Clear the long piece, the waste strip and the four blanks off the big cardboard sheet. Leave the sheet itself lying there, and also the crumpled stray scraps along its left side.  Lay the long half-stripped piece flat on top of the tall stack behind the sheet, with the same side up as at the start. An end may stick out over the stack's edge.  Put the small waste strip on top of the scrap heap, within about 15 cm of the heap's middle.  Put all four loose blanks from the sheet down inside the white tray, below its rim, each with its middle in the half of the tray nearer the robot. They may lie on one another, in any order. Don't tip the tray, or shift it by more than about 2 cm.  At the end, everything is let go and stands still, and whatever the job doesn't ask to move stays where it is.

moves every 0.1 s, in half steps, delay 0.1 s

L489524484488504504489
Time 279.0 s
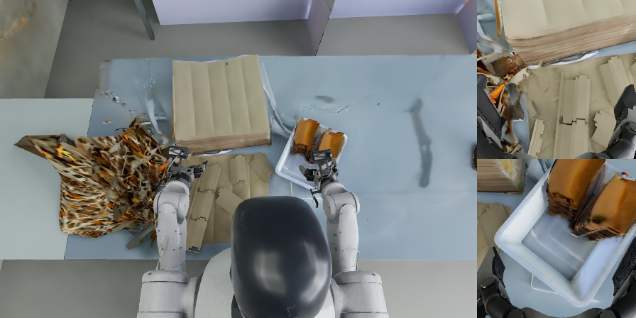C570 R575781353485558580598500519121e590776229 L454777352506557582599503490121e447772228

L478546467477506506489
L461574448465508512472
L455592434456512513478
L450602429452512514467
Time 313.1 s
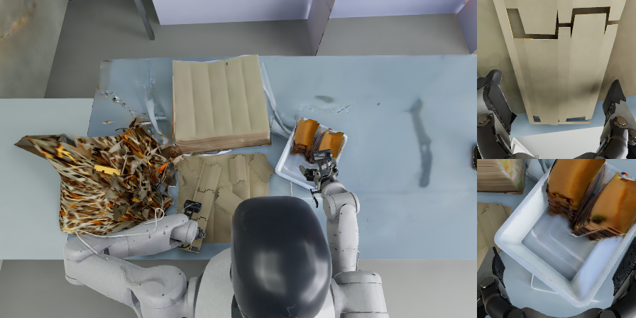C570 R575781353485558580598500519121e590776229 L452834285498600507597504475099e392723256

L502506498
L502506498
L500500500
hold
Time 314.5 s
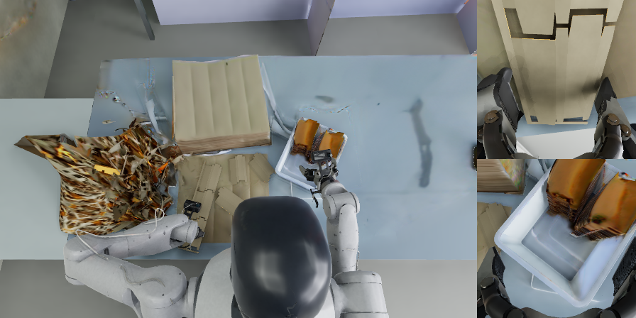C570 R575781353485558580598500519121e590776229 L452834285498600508597504476082e392723256

L500450502
L501428504
L501450508
L501482508
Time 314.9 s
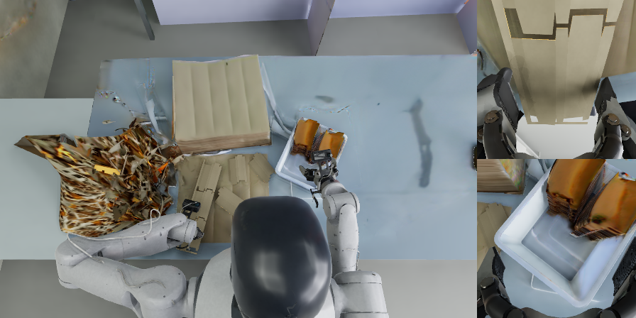C570 R575781353485558580598500519121e590776229 L452824284498600507597504476082e390718254

hold
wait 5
L499472508
L501444516502500498490
L503410530506500497490
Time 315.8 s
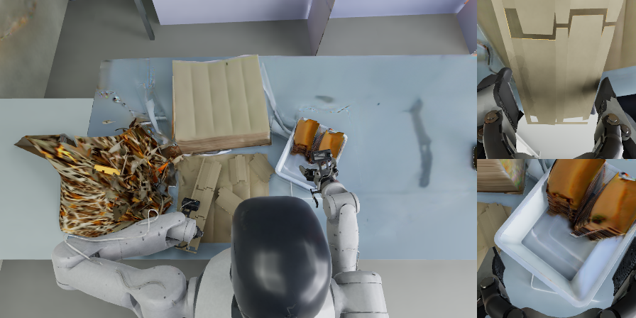C570 R575781353485558580598500519121e590776229 L452819285498600507597504475082e389716253

L503388532506500499490
L503378542508500499490
L503380546510500496490
L504406560508500499490
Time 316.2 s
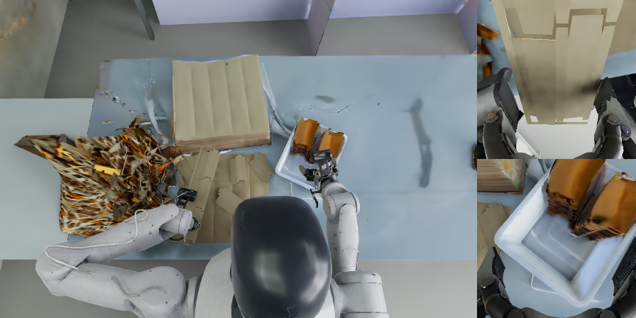C570 R575781353485558580598500519121e590776229 L452797291499600510597503476082e387708250

L501430571
L503460595502498500490
L503480615502494498490
L504494623500488498490e533532576
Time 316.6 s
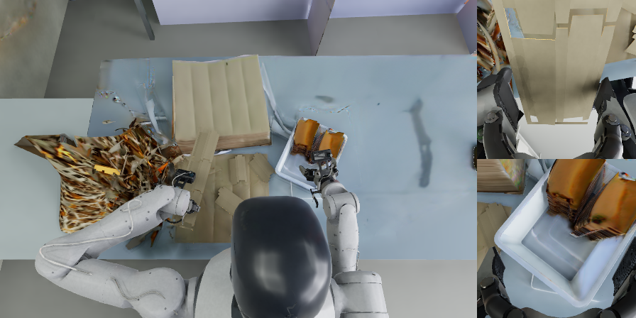C570 R575781353485558580598500519121e590776229 L452785307499599512597504477082e389707256

L502500625500482500490e540532581
L504506625498480498490
L502504625498480500490
L505502627498480500490
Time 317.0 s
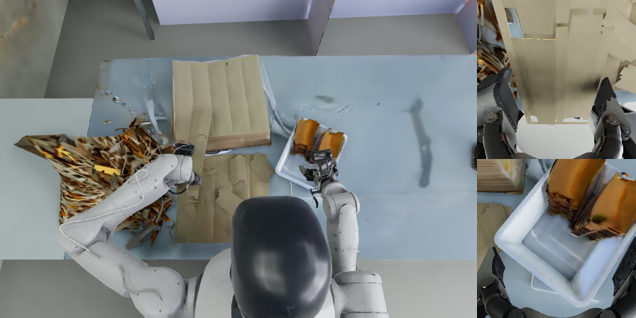C570 R575781353485558580598500519121e590776229 L453786333498599510599504489082e397712272

L505502627498480500490
L502504625498480500490
L500504626498480500490
L501518617500484500490e597494571
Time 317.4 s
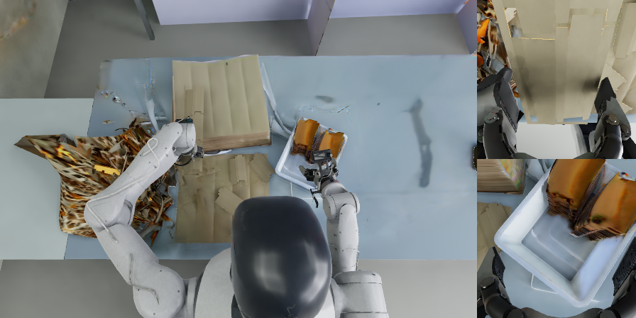C570 R575781353485558580598500519121e590776229 L453786359496600509600503503082e412714288

L502532611500486500490e614498566
L498544577498492502490
L500546549
L498544527
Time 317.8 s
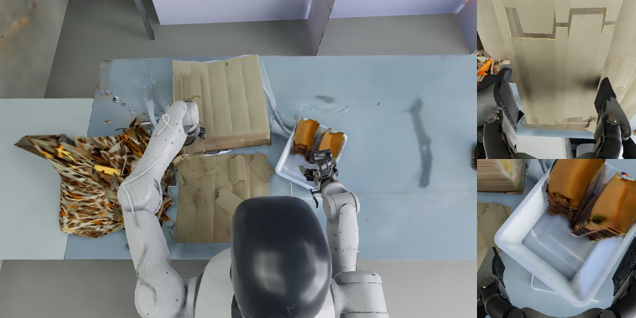C570 R575781353485558580598500519121e590776229 L454792379496600509599504510082e431714300

L500538514
L501522506500498500519
L502508500500500500519
L502502498500500500514
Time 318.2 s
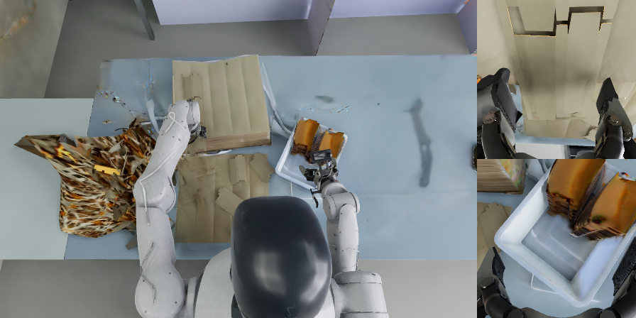C570 R575781353485558580598500519121e590776229 L454798382495600508599504511092e440717302

L500502498
hold
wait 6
R488502498486502498500 L498474498
R475504496471502497500 L497446494
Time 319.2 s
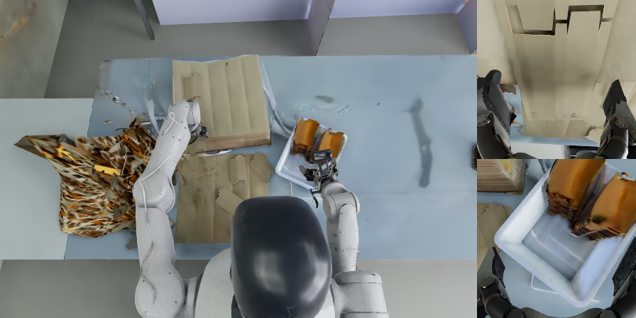C570 R575782352486560578598500518121e591776232 L454797381495600508599504511100e438716302

R453496500457502495500 L491428483
R445500497444504491500 L487430468
R437494498442502493495e780282726 L469446434
R487526472425506474495e734222729 L461460407
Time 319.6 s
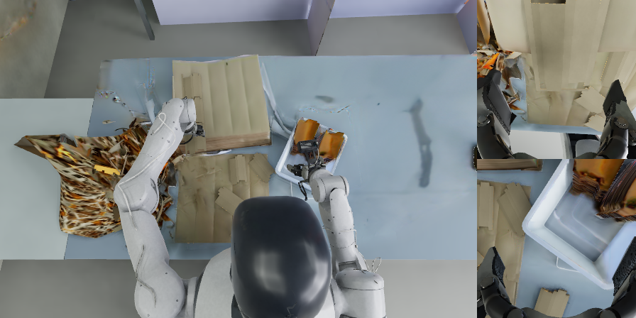C570 R559781352481579559598509520121e598769253 L451785375495600508599504512100e425711297

R530544459411518464495e634204709 L451470386
R544540458407524463500e545230677 L452474380e394468410
R545528462407528463500e480260651 L462482403e425466425
R534514472413526464500e430294627 L468484428
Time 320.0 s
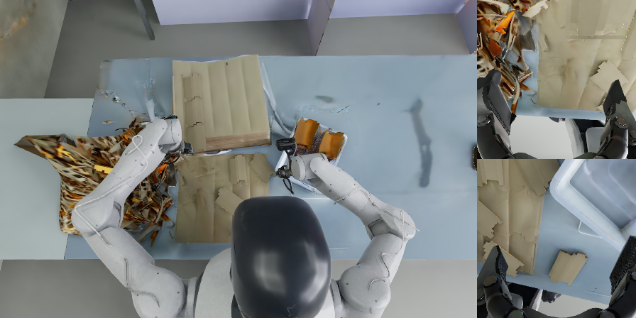C570 R549789342488598516597509521115e619736284 L442779353496600508599503511100e404707282

R495514458453500475493e442374576 L486490464
R458524442494470489493e467450532 L496496490
R435544409508452499492
R426550395509448503495 Le503482504
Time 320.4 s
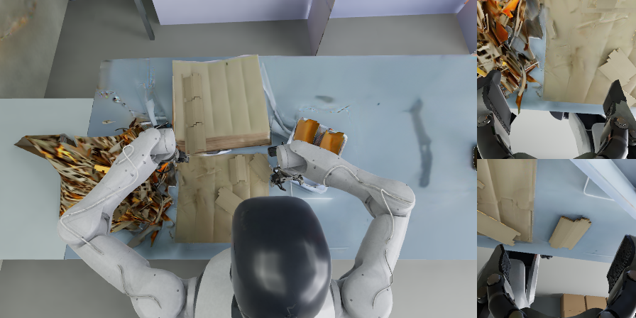C570 R545794330501600491596502527108e611716298 L439778347495600508599504511100e398704276

R425554391507448505493 Le503478504
R423552391507448505495 L498496500
R423554391507450505493e448522517
R423554391507450505495e438524518
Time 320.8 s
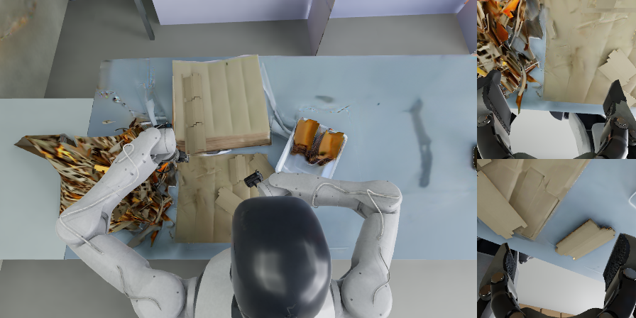C570 R529804310499600499581501559100e604722299 L439778347495600508599504511100e398702276

R430562396507448503492
R429572400507448505494 Le503480504
R444572420505460503500 Le503478504
R459566438502470502500
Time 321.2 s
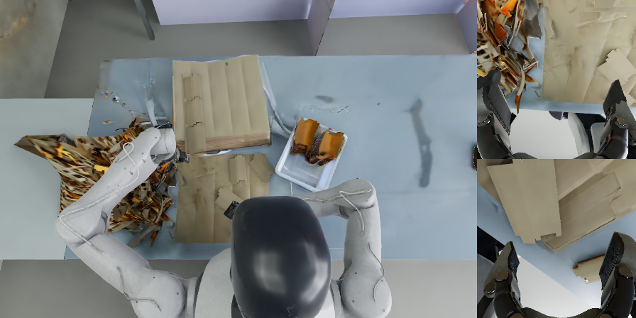C570 R515817292495600504556499583092e592728301 L439778347495600508599504511100e398701276

R474550466502486500500
R484536476e482538487
R492518491e496526488
R497506492
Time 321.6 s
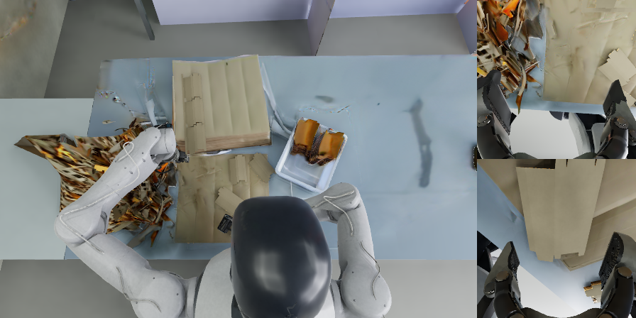C570 R510826286495600505547498588092e585735300 L439778347495600508599504511100e398700276

hold
hold
hold
hold
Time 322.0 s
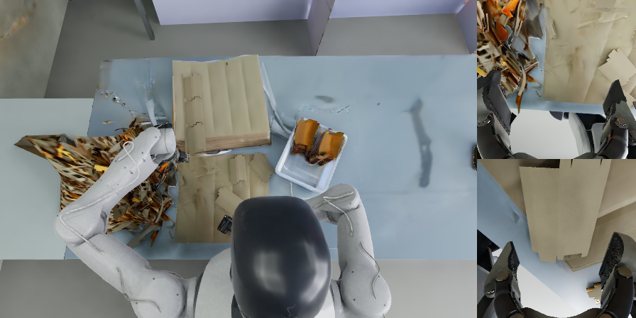C570 R509826285495600505547498588092e585736299 L439778347495600508599504511100e398699276

R500506500
R500512502
R500512502
R500512502
R500514502
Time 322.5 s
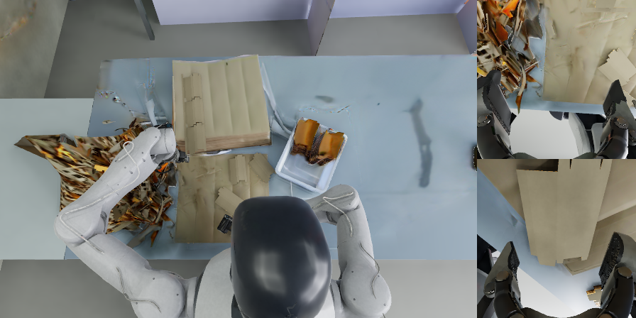C570 R509828286495600505548498588092e585737299 L439778347495600508599504511100e398699276

R500512502
R502514500e507516491
R502516500e506518489
R502514498
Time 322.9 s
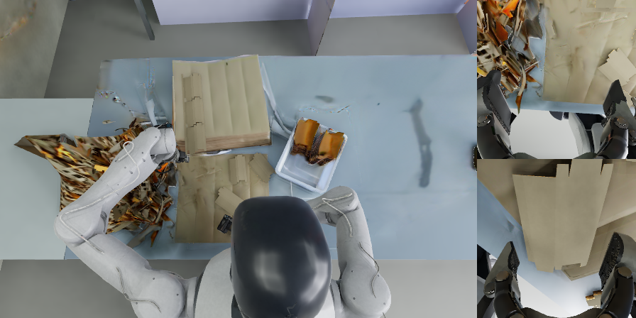C570 R509830286494600505547498588092e585738298 L439778347495600508599504511100e398699276

R500510500
R500508500
R500506500
R500506500
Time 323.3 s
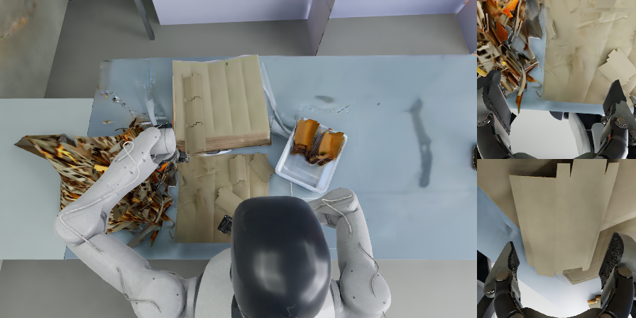C570 R509832286495600505548498588092e585740297 L439778347495600508599504511100e398699276

R500508500
R502508498
R502508498e507512493
R502506500e507512491
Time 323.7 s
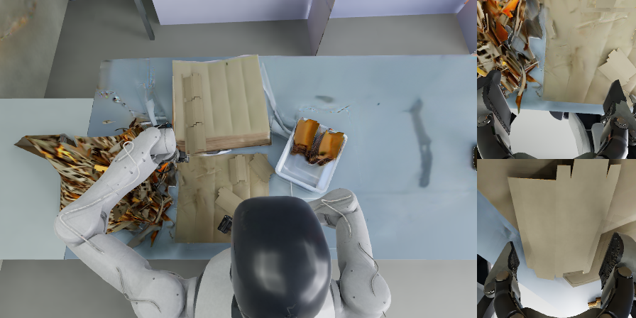C570 R509833286495600505547498588092e585741297 L439778347495600508599504511100e398699276

R502506498
R500506500
R502508500
R500500500
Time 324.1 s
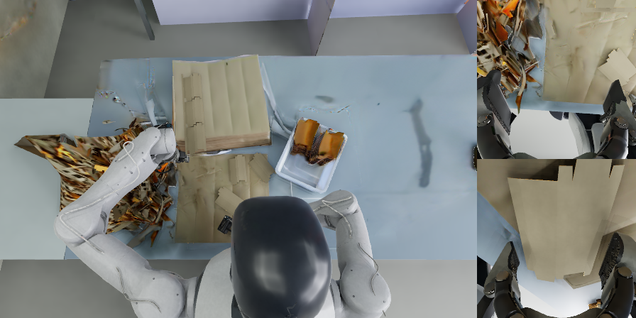C570 R509834286495600505548498588092e585742296 L439778347495600508599504511100e398699276

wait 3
R502500500500500500478
R502500500500500500478
R501500496500500500486
R504504497500500500494
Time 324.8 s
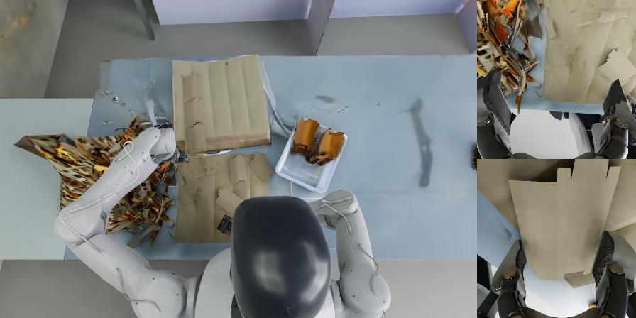C570 R509833286494600505548498588077e585742296 L439778347495600508599504511100e398699276

R504504497500500498494
R504504497500500498494
R504492499500500500504
R504480499
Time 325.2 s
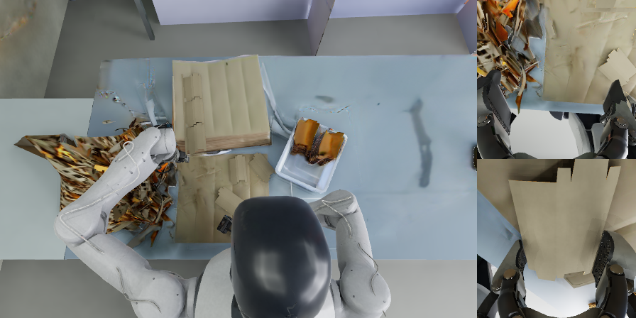C570 R509833286494600505548498588076e585742296 L439778347495600508599504511100e398699276

R504450499
R498426502
R495448505
R497480507
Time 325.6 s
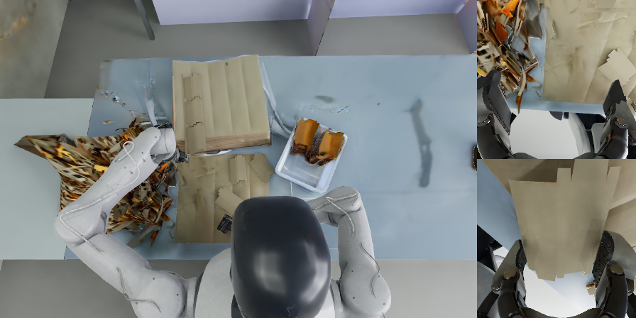C570 R509824285494600505548498588076e586738298 L439778347495600508599504511100e398699276

hold
hold
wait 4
R512476514500500500507
R525452528
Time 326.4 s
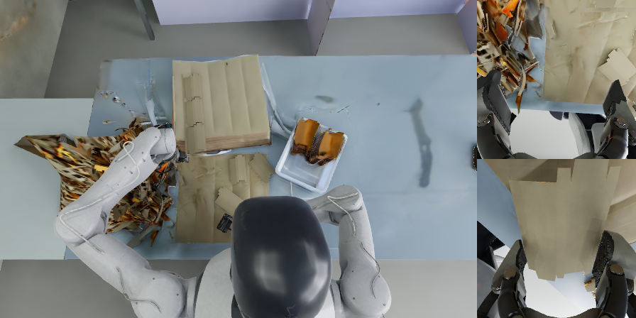C570 R510822286494600505548499588076e588736299 L439778347495600508599504511100e398699276

R546430559500498502500
R563420577500496502500
R579434597504498501500
R586452604504498501500
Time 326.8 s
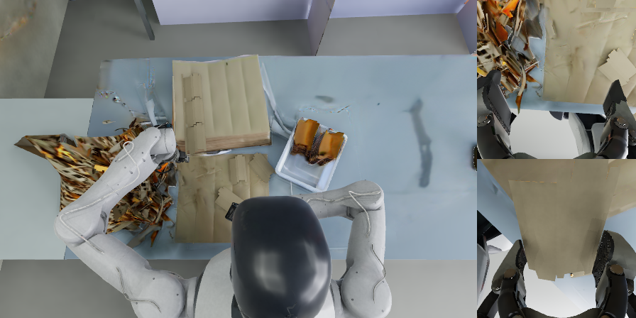C570 R520809297493600503544500590076e600726299 L439778347495600508599504511100e398699276

R594478606502500502500
R595496610502500502500e570462470
R599506607e556470473
R601506607502502500500
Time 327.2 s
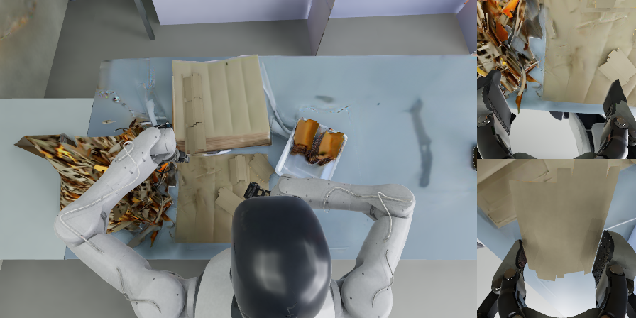C570 R537805317491600504541500591076e615718295 L439778347495600508599504511100e398699276

R599508607500500502500
R598508606
R600508605502502500500
R596506606502500500500
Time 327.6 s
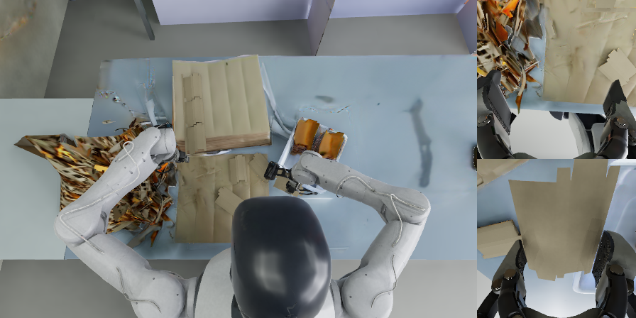C570 R556806338490599504538501592076e621715291 L439778347495600508599504511100e398699276

R584506590500500500500
R567504572e492514503
R543504550e492516503
R527508530
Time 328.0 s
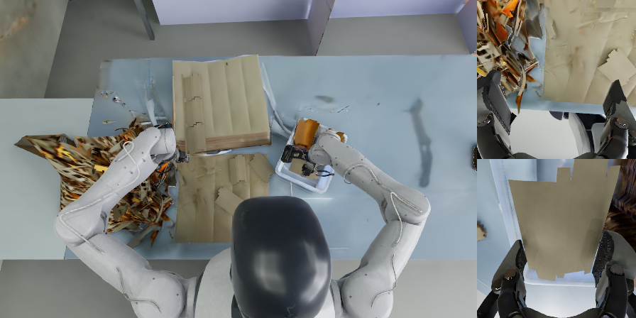C570 R571806355490599504537500593076e621716291 L439778347495600508599504511100e398699276

R512506512
R503504506
hold
hold
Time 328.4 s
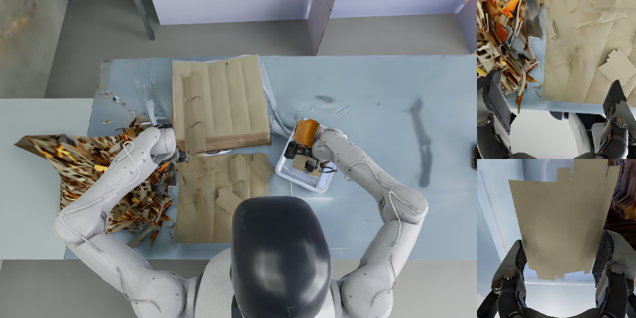C570 R574807357490599504538500593076e620717292 L439778347495600508599504511100e398699276

hold
hold
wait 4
R496514490
R493528481502502500500
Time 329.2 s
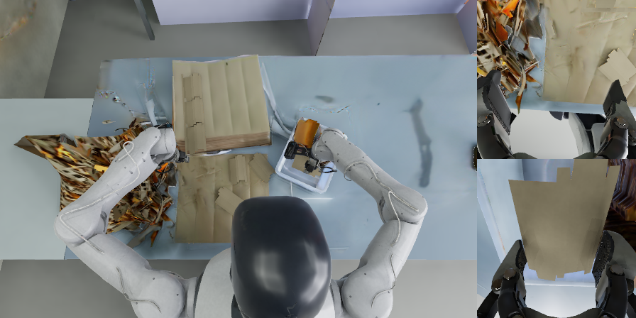C570 R573807357490599504538500592076e620717292 L439778347495600508599504511100e398699276

R492540477
R497546480
R500568490
R501590496
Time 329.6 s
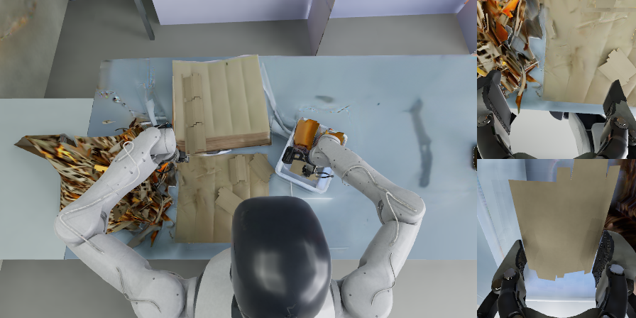C570 R572815355489599506539499592076e619720291 L439778347495600508599504511100e398699276

R503586491
R502568489
R501546496e486532498
R501534496e489526496
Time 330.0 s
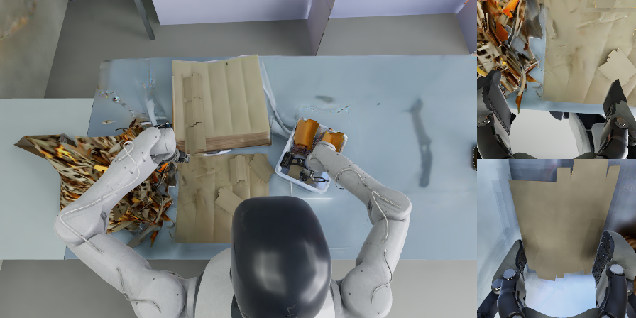C570 R572830355490599505539499592076e615727292 L439778347495600508599504511100e398699276

R497516496498502502514
R500504498498502502510
R500500502500502500505
R500500500
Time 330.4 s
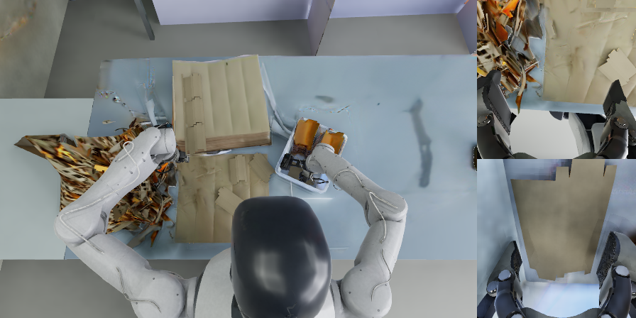C570 R572833354489599505539500592086e614730292 L439778347495600508599504511100e398699276

hold
hold
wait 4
R502468500
R502438500
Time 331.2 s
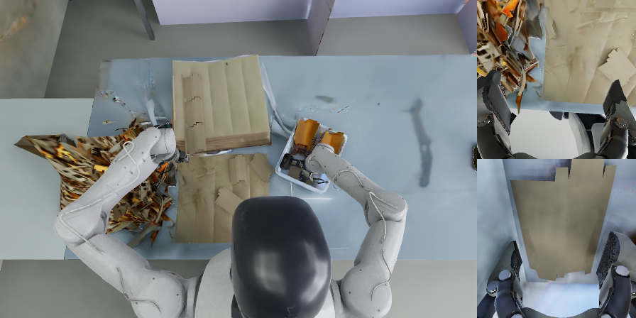C570 R572832354490599504540500592086e615729292 L439778347495600508599504511100e398699276

R495394507
R495368507
R485390507
R476426502504502501500e513484496
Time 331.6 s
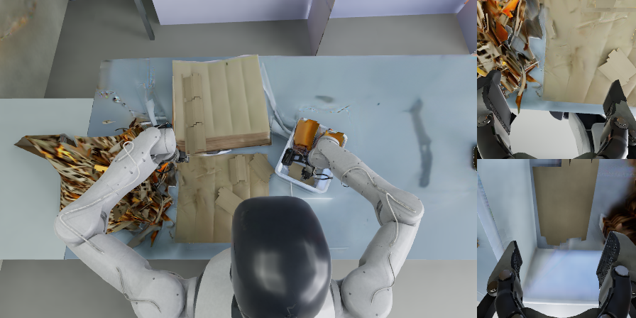C570 R572813353490599504540501592086e620722290 L439778347495600508599504511100e398699276

R451460486500502500500e496500503
R429476475500504500500
R396496460500504500500
R375506452498504500500
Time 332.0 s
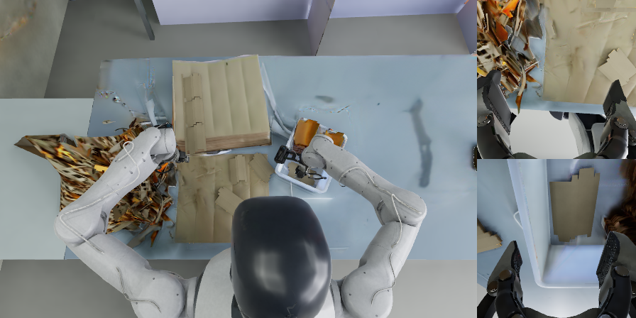C570 R564805351491599505543500590086e620720291 L439778347495600508599504511100e398699276

R361510446498502500500
R361510446498502500500
R363510443498502500500
R363510443498504500500
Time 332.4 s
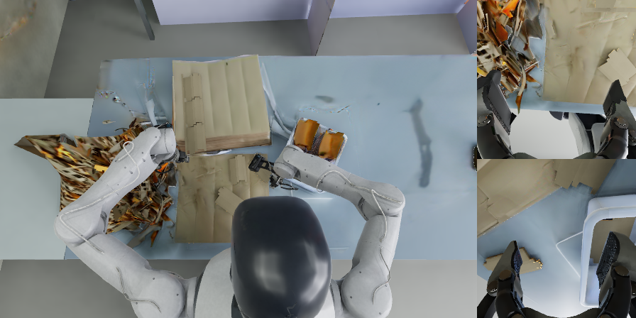C570 R536807340492600505549500587086e606724297 L439778347495600508599504511100e398699276

R365522445498504498500
R368534449500504498500
R376554449500504498505
R380566449498504498505
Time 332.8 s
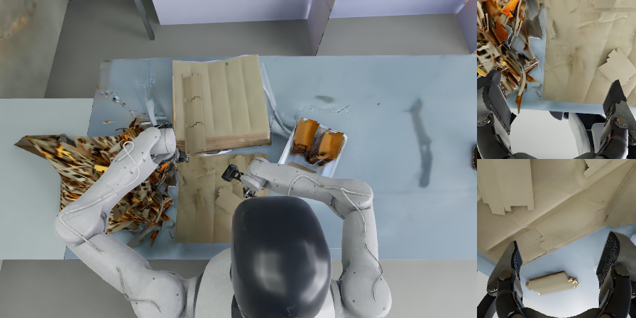C570 R510812330493600505553500585087e587730301 L439778347495600508599504511100e398699276

R406566459e401530488
R426560468498502500500e418524483
R455544483
R469532485
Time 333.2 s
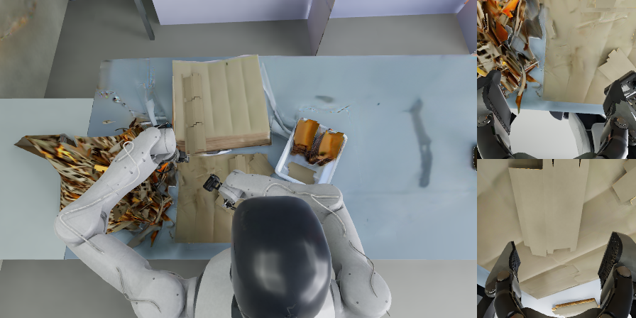C570 R492824323494600504555501583090e569736299 L439778347495600508599504511100e398699276

R485516494
R496508499
hold
hold
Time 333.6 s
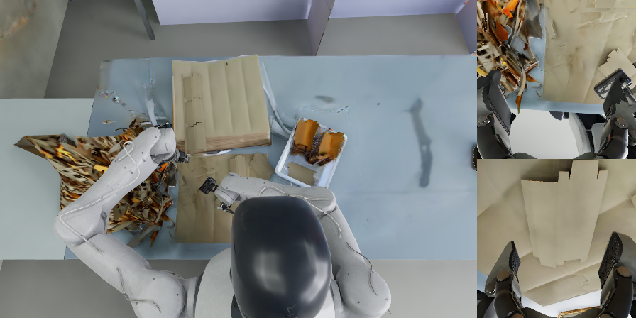C570 R489826322494600503556501583090e565737298 L439778347495600508599504511100e398699276

hold
R500508500
R500512500
R502514500
R500516502
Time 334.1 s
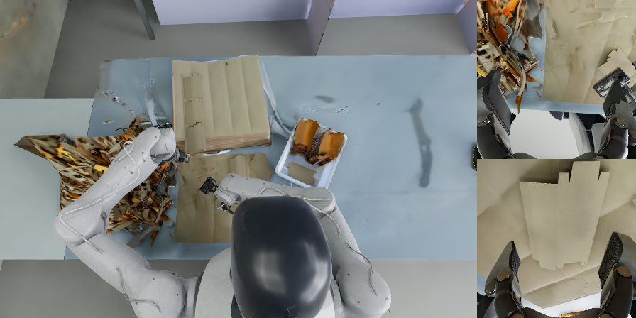C570 R489828322494600503555501583090e564738297 L439778347495600508599504511100e398699276

R500516502502498500500
R500514500
R500514498
R500516500
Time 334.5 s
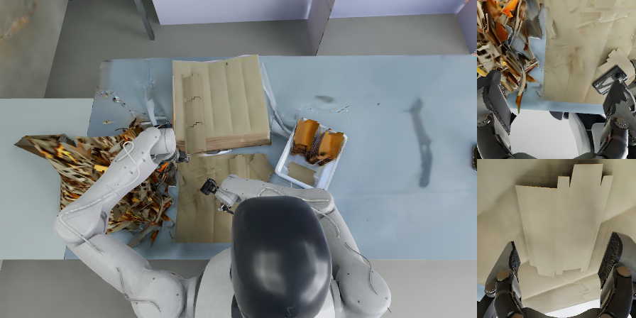C570 R489831322494600504555500584090e564739296 L439778347495600508599504511100e398699276

R502514500
R502510500
R500508500
R500506500
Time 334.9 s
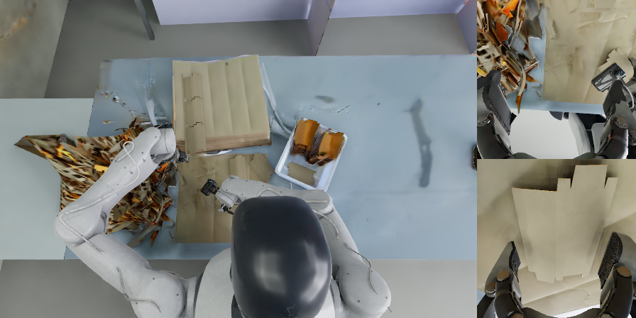C570 R490833322494600504555500584090e563740296 L439778347495600508599504511100e398699276

R500506500
R500508500
R500500500
hold
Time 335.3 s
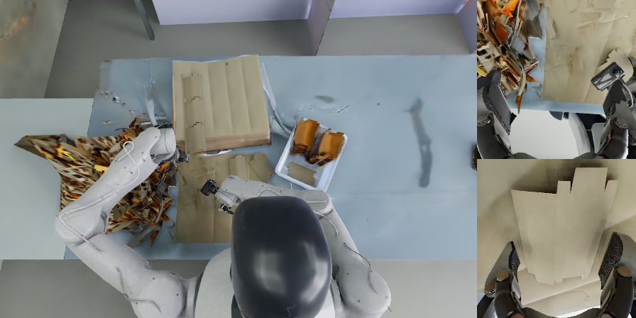C570 R489834322494600504555500584091e563740296 L439778347495600508599504511100e398699276

hold
hold
R500500500500500500479
R500500500500500500479
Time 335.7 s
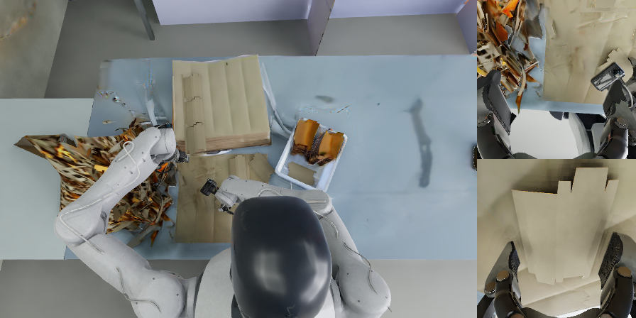C570 R489833322493600504555500584087e563740296 L439778347495600508599504511100e398699276

R503502506500500500486
R507504505500500498494
R507504505502502498494
R507504505502502500494
